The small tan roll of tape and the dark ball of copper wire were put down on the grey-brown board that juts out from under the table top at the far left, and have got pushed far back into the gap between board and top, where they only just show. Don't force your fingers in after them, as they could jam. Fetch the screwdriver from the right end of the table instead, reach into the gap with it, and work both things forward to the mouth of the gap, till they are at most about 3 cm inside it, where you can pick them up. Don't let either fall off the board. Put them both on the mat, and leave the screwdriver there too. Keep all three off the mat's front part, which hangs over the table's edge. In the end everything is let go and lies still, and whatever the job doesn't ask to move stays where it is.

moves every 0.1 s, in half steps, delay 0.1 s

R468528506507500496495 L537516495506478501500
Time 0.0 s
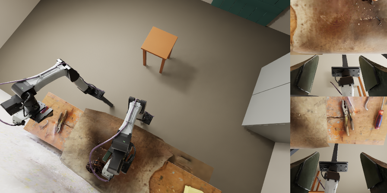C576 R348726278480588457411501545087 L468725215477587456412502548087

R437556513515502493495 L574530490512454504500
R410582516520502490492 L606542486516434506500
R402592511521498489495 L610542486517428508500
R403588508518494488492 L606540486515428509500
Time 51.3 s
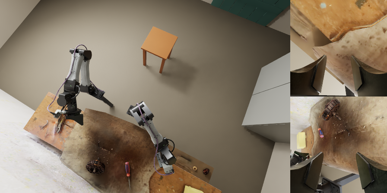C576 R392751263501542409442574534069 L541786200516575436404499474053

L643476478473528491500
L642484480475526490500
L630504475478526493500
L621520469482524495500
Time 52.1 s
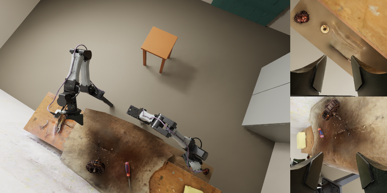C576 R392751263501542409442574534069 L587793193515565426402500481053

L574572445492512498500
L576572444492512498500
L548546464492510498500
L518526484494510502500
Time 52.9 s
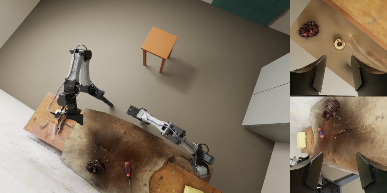C576 R392751263501542409442574534069 L601807183513564424401501483053

L497500502497508502500
L497502502497506502500
L497504499
L494508499
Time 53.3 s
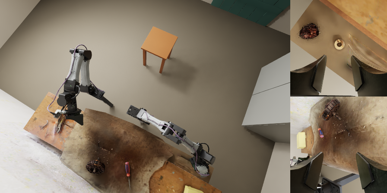C576 R392751263501542409442574534069 L601806183511562422401500486053

L496510501
L497506499
hold
hold
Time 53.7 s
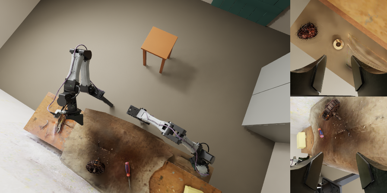C576 R392751263501542409442574534069 L601807183510562422401499487053

hold
L498518487
L497532478
L500538474
L502534470
L507518467498498494500
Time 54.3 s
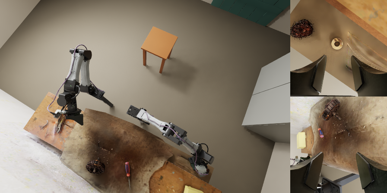C576 R392751263501542409442574534069 L600813183508564423401497488053

L514504467497496492500
L518500472496494491500
L518498476496494493500
L516502480496494493500
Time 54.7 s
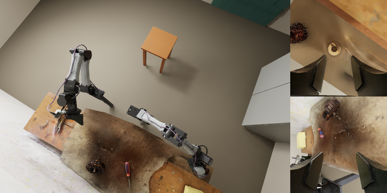C576 R392751263501542409442574534069 L599816179507564423401497489053

L516504480497494495500
L515506479498494494500
L514502477498494494500
L510500482498494494500
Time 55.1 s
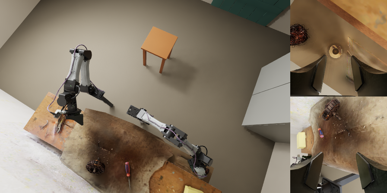C576 R392751263501542409442574534069 L600818178507563423401498489053

L508500487499494496500
L508500490498494497500
L509500492498494497500
L509500492498494497500
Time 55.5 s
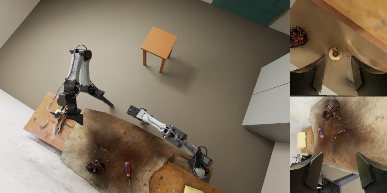C576 R392751263501542409442574534069 L600818177508563423401498489053

L507500493501494497500
L504500495
L502500496
hold
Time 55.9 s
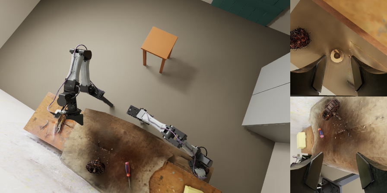C576 R392751263501542409442574534069 L601818176510563423401499486053

hold
hold
hold
L501500502500500500460
L501500502500500500460
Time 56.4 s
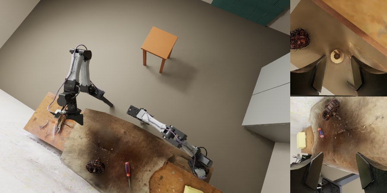C576 R392751263501542409442574534069 L601818176511563423401500486045

L501500502500502500462
L501500502500502500474
L501500502500502500474
L498500501500500500474
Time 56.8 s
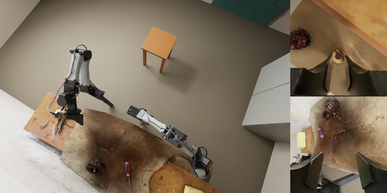C576 R392751263501542409442574534069 L602818176511562423401500486026

hold
hold
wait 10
L498500504
L498500504
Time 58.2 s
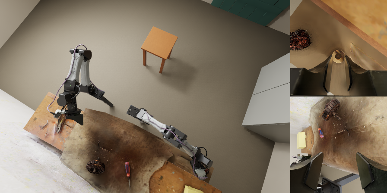C576 R392751263501542409442574534069 L602818176511562422401500486026

L498484504
L497468507
L494444520
L491422534
L474388552
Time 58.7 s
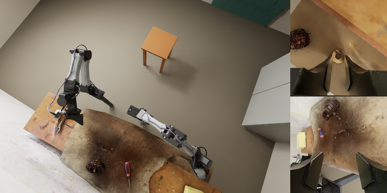C576 R392751263501542409442574534069 L600818177510563423401499486026

L472356563
L453332557495502492490
L436324541492504491490
L402348511492508491490
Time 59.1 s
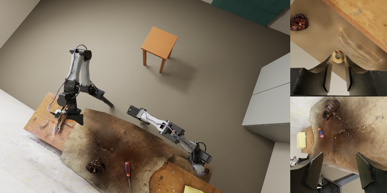C576 R392751263501542409442574534069 L593804187511565425401497483026

L379378490494508494490
L357420457496508498490
L357446433
L367458424495500496490
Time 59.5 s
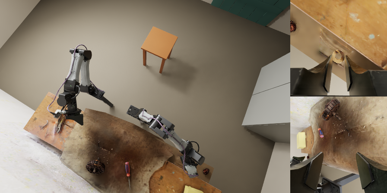C576 R392751263501542409442574534069 L577789188508564424401498488026

L379456421493494493490
L388448420489492490490
L391442416486490490490
L392440415486490490490
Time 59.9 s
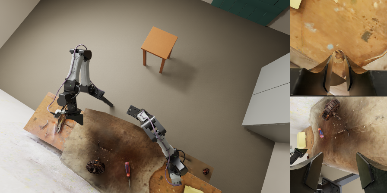C576 R392751263501542409442574534069 L547791176502567426400496494026

L391442413485490491490
L391444416486488493490
L388444415486488493490
L391452420486488493490
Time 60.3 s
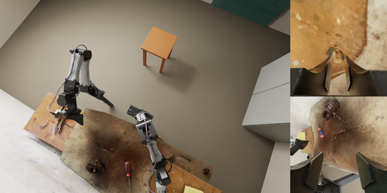C576 R392751263501542409442574534069 L524790165501568426400498496026

L396456420484488494490
L412472431483486496490
L425496444486486497490
L436518460489486498490
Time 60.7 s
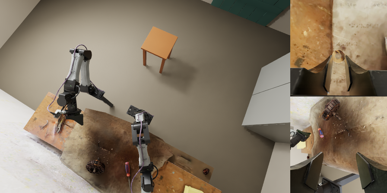C576 R392751263501542409442574534069 L503789157501566425400500498026

L440526470489486498490
L460528476487488499490
L478530481487488499490
L500516478489490498490
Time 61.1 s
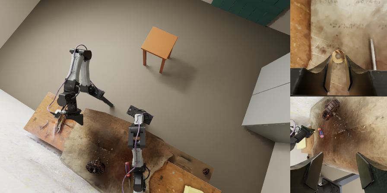C576 R392751263501542409442574534069 L492796156502566425400500497026

L508498476489490498490
L510494482492492498490
L509494485493492500490
L507494486493494500490
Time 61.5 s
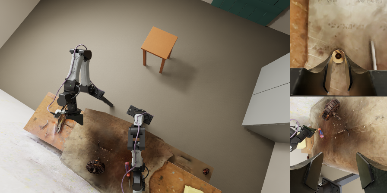C576 R392751263501542409442574534069 L492798155504565424400500495026

L507494486494494499490
L507494488494496499490
L505494492
L503494493
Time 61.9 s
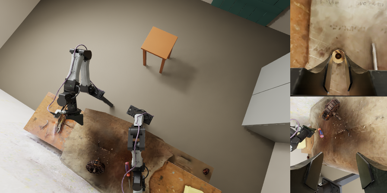C576 R392751263501542409442574534069 L493798154506563423400500493026

L501494494
L499494496
L499496496
L499496496
L499496496
L499494496
L498494497
L499494496
L499494496
L499494496
L499496498
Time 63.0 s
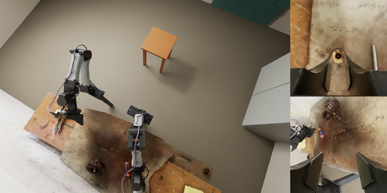C576 R392751263501542409442574534069 L493797153506563422400500492026

hold
hold
L498500501500500500528
L498500501500500500528
L500500500500500500525
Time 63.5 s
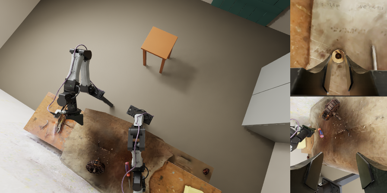C576 R392751263501542409442574534069 L493797153506562422400500492028

hold
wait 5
L502456513
L504414524
L549404542497494499500
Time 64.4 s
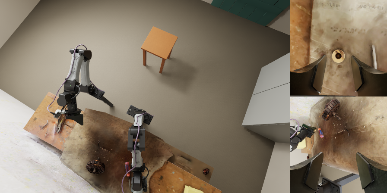C576 R392751263501542409442574534069 L493797153506563423400501492053

L594398553492488498500
L640430564491482497507
L659482580499480496507
L653510582502484496509
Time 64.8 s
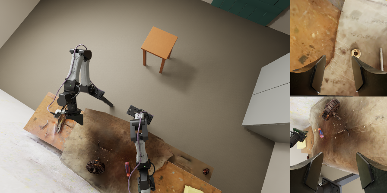C576 R392751263501542409442574534069 L510782159516558420402500481057

L642506572497488495505
L640486562488492493507
L639470553483492492500
L641464549480492491506
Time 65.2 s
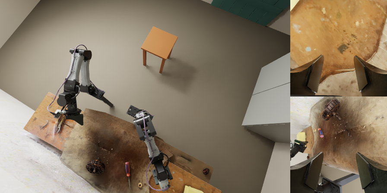C576 R392751263501542409442574534069 L537787171527560425406501467066

L640468550482492490500
L640476550485494491506
L639484545487494492500
L642492539487494492507
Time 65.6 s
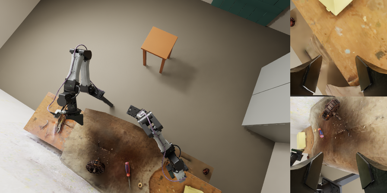C576 R392751263501542409442574534069 L563783181538553424411500455073

L644494535488494493500
L642508524488494493505
L639516512490496492500
L624540489493500493500
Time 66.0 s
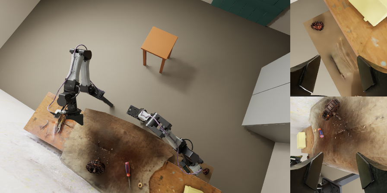C576 R392751263501542409442574534069 L590784188548548426416499445079

L610558471495504496500
L594572453497506495500
L582578447498508497500
L576582444498508497500
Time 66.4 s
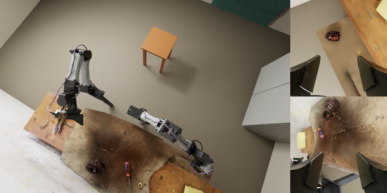C576 R392751263501542409442574534069 L609795184551546427418499443080

L577582445499508498500
L548556467502508499500
L517538489504506502500
L492520505505506504500
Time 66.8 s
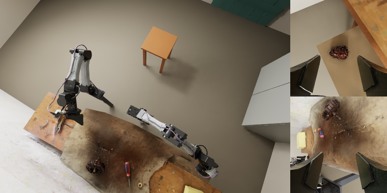C576 R392751263501542409442574534069 L621805175551543425418500443080

L492510505504506502500
L492510505504506502500
L492510505504506502500
L493510504504506502500
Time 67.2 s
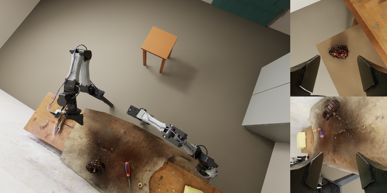C576 R392751263501542409442574534069 L621806175551543425417500444080

L494510506
L496508505
L497504502
L498504501
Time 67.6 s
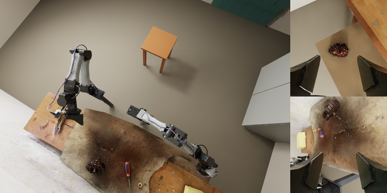C576 R392751263501542409442574534069 L621806176549544425416500446080

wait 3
L504518488
L509532477
L510540472
L508546476
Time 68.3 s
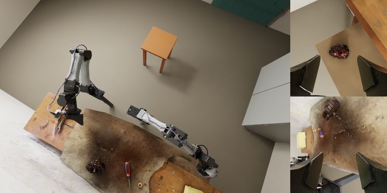C576 R392751263501542409442574534069 L622808175549544424416501446080

L504542476
L503530475
L503520475
L500516478
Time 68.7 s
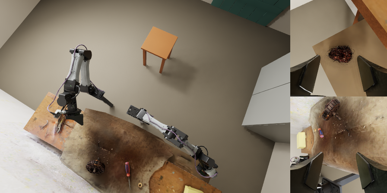C576 R392751263501542409442574534069 L624814173548545425416500446080

L500518481
L501520483
L501524483
L501524483
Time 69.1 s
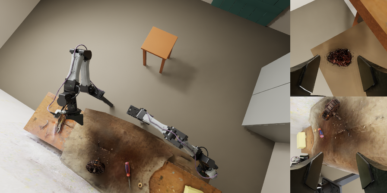C576 R392751263501542409442574534069 L624815171548544424415501447080

L498520487
L498514489
L497510492
L499508491
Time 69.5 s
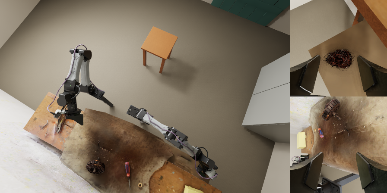C576 R392751263501542409442574534069 L624817170547545424415500447080

L499508491
L499508491
L497508492
L497508495
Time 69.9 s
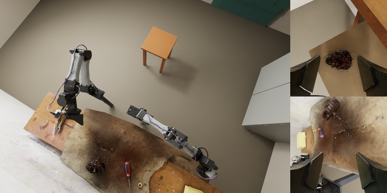C576 R392751263501542409442574534069 L625817170548545424415501447080

L499504498
hold
hold
hold
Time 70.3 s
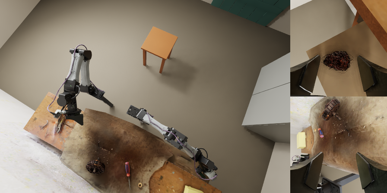C576 R392751263501542409442574534069 L624817169549545425416501446080

L501502502501500502460
L501502502500500500460
L499502503500500500460
L499502503500500500460
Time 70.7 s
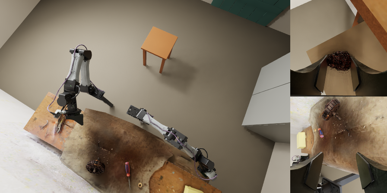C576 R392751263501542409442574534069 L624817169549545425416500446046

L499502503500500500460
L499502503500500500460
hold
hold
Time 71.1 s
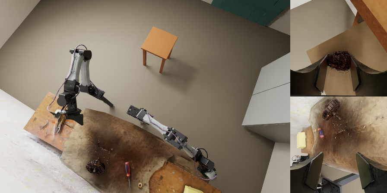C576 R392751263501542409442574534069 L624817169549545425416500446046

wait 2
L488474515
L481444529
L459406548
L449370554
L442328550497502495490
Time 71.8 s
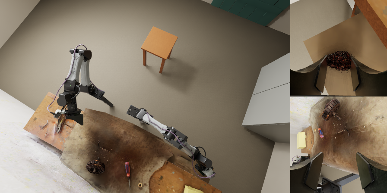C576 R392751263501542409442574534069 L620817173548547426416499445046

L442292535492504488490
L416296514489510486490
L387322499489514486490
L355382482493522490490
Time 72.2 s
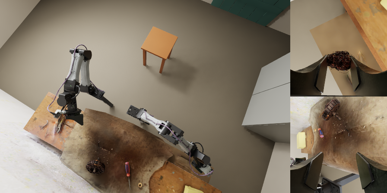C576 R392751263501542409442574534069 L606797183547550427416498445046

L334424465495528492490
L334442458493528490490
L342438462490528488490
L353424462486524485490
